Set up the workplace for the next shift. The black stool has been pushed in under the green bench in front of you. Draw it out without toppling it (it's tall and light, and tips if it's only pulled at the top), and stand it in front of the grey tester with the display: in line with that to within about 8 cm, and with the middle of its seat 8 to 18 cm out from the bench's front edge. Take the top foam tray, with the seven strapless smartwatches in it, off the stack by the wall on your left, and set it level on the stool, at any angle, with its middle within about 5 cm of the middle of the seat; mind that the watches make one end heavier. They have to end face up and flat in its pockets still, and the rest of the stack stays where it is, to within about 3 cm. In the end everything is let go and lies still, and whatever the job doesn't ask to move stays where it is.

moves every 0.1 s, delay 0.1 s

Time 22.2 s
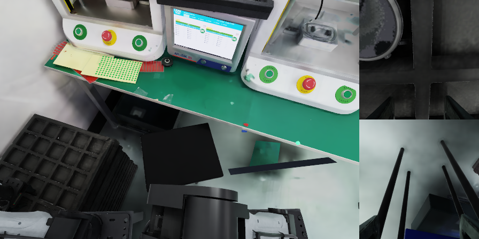C565 R504687251500598520400500498073 L364674257502600499533500594046

hold
hold
R499493501500500500500 L500500500500500500460
R499485501499502500500 L500500500500500500460
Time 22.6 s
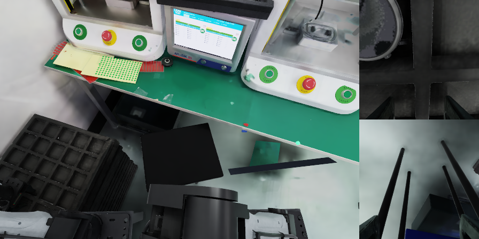C565 R504687251500598520400500498073 L364674257502600499533500594037

R500472501497504500500 L500500500500500500474
R503463500495506500500 L500500499500500500490
R508465499495506498500 L500500500500500500490
R513465497494506496500 L500500500500500500490
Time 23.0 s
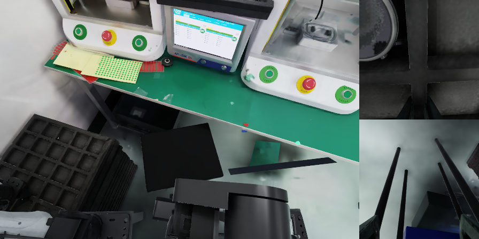C565 R502677252496598519400495502073 L364674257503600500533499594011

R515465496493506494500
R516461496493507494500
R516460501493509494500 L500499500
R517460505493511494500 L500498500
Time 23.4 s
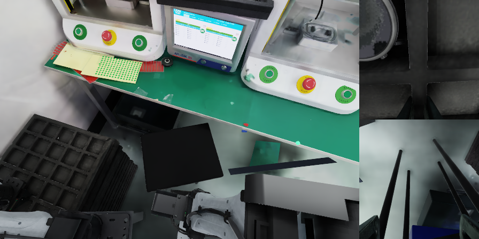C565 R503662252496599513401494510073 L364674257503600500533499594011

R518465506493511494500 L500498500
R522468511494511494500 L500496500
R524470515494512495500 L499494500
R524471518495513496500 L499492500
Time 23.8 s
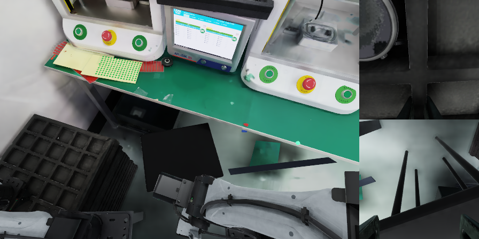C565 R507651258499600509404497527073 L364674257503600500533500594011

R521470520495512497500 L500490500499500500490
R520470521496511498500 L499487500
R519471522496511498500 L499485500
R521471521496511498500 L499483499
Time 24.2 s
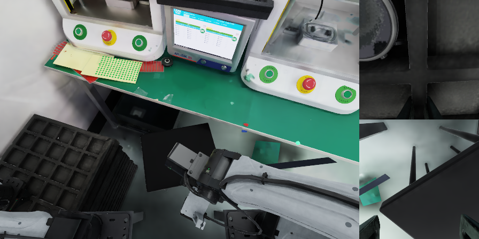C565 R514642267501600507410497544073 L364674257503600500533500594011

R523472520496511499500 L499480499
R523474518496510499500 L499479499
R526476516497510499500 L499477499498500501490
R529477514497511499500 L497477500
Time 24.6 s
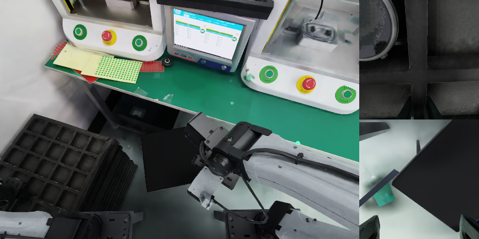C565 R521634273502600505418499558073 L365673257503600499533500594011

R529480513497510499500 L496478500
R531480513498510500500 L495479501
R531480513498510500500 L493479502500499503491
R530481513499510500500 L492479502500500504491
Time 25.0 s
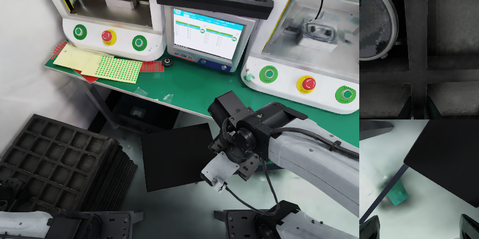C565 R533628279503600503432500573073 L366671256506600498533500594011

R526482512499508500500 L491480502500500504491
R521485510499506500500 L490481503500500505491
R517487509499504500500 L489482503500500505491
R513489508499502501500 L488482503500500505491
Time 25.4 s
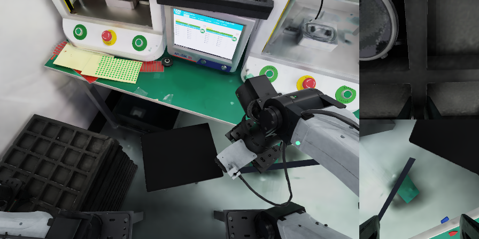C565 R542624282503600502442500581073 L367671256507600497533500595011

R510491507499501501500 L489482503500500505491
R508493506499501500500 L489484503500500505491
R506494506499500500500 L490489502500500504491
R506494506500500500500 L493495501
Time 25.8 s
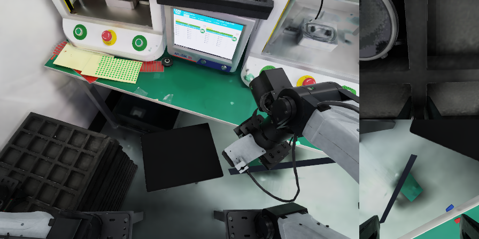C565 R545622284503600502445500584073 L365667256504600497533501594011

R506494507500501500500 L496499500
R506494507 L497500500
R505494507500500500500 L497500501
R503496505 L498500501
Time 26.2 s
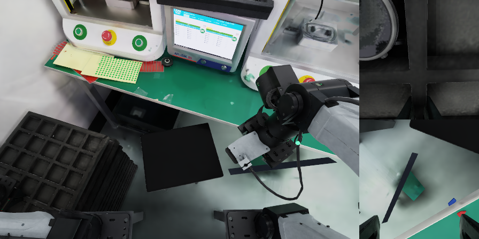C565 R547620284503600502448500585073 L364666256503600497533502594011

R501497504 L498501500
R500498504
R499498504
R499498505
R499498505
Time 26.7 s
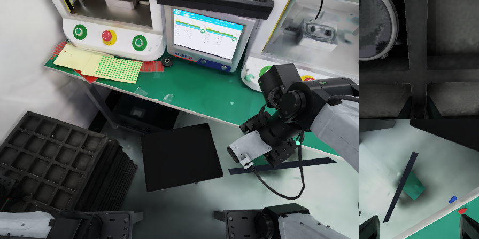C565 R548620285503600501448500586073 L364666256502600497533502595011

R499498504
R500499502
hold
hold
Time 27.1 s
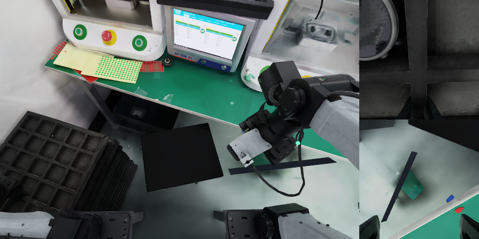C565 R548620286503600502447500585073 L364666257502600497533502595011

hold
L504498503500502500491
L508494505500504500491
L517484511500510500491
L525475516501515500491
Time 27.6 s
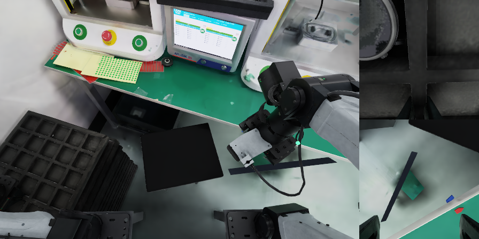C565 R548620286503600502447500585073 L365666258502600497535502594011

L534467522501521500491
L538464526501525499491
L541473527500527498491
L543482526499527497491
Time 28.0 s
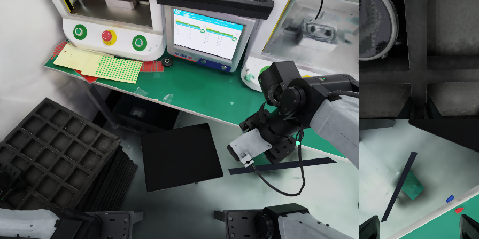C565 R548620286503600502447500585073 L373655267498600498556503583011

L533492514499519496491
L531497513499518496491
L530498517499520498491
L532498524500524499491
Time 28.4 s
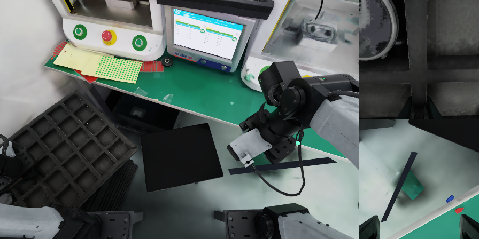C565 R548620286503600502447500585073 L382654273500600496571503570011

L534497530501527499491
L532497530501527499491
L531497528501526499491
L532497528501526499491
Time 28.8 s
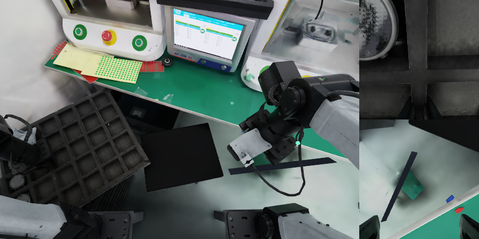C565 R548620286503600502447500585073 L391654283499600496589503546011

L532497528501527499491
L534497527501526499491
L536497527501526499491
L525497519501518499491
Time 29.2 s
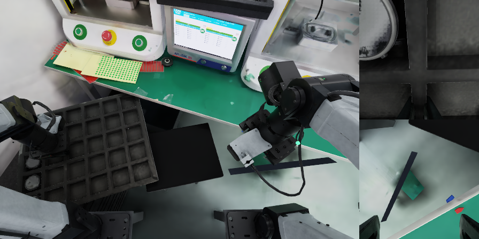C565 R548620286503600502447500585073 L402654292498600497598502519011

L527498516501517498491
L531498515501516498491
L532499513500515498491
L539499512500516498491
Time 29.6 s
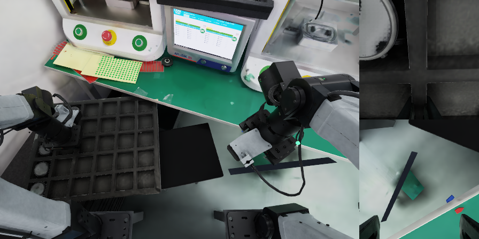C565 R548620286503600502447500585073 L411653297497600497600503502011

L541499510500515498491
L544499508500514498491
L547499504500513498491
L547499500500510498491
